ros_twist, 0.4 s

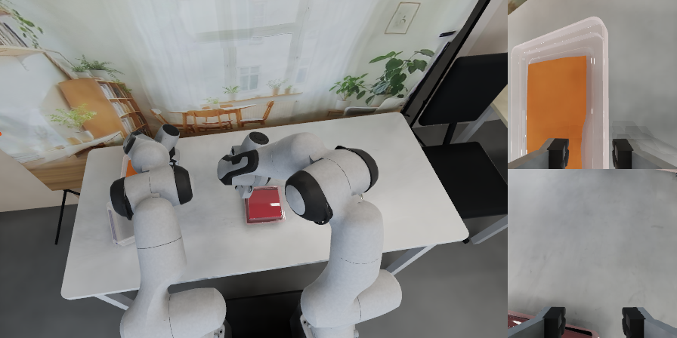R 511 51 126, -1 34 -94, 98 18 6, 42. L 689 431 31, -1 52 -85, 1 -85 -52, 32. Camera -131 20 1182, 55 -4 -83, -10 -99 -2

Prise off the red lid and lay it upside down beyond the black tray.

right_twist: {linear: {x: 0.000, y: 0.000, z: 0.000}, angular: {x: 0.00, y: 0.00, z: 0.00}}
right_gripper: {position: 0.042}
left_twist: {linear: {x: 0.001, y: -0.023, z: 0.124}, angular: {x: -0.37, y: -0.01, z: -0.01}}
left_gripper: {position: 0.042}
